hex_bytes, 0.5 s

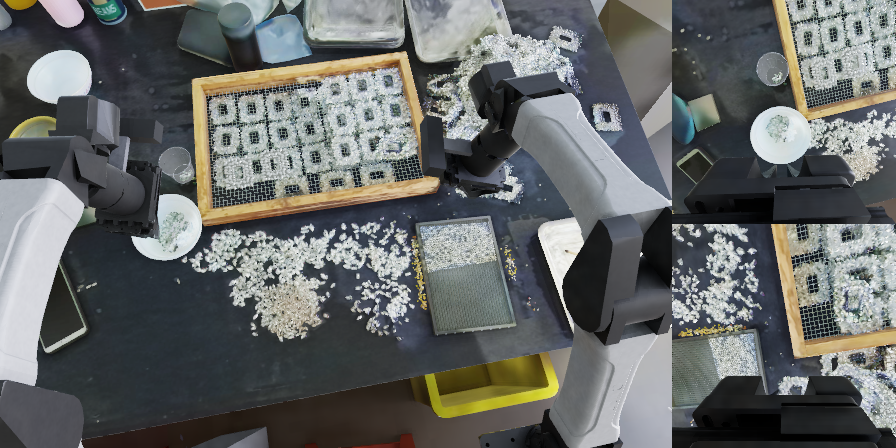R 237 717 323, -24 97 -6, 3 6 100, 14. L -293 650 221, 2 98 22, 100 0 -8, 16. Camera 763, -1 94 34, 100 1 0

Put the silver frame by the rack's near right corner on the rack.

80980C7F87F77F1809FFF800800800800800800C83
